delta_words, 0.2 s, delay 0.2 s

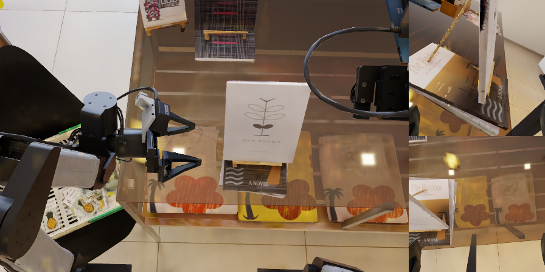R 273 470 254, 3 88 47, 100 -1 -5, 98. L -19 685 262, 98 17 7, 13 -40 -91, 98. Camera 792, 1 93 37, 100 -1 0

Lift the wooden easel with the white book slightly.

L right 34 down 10 tipaway 1 cw 5 tipright 3 close 15
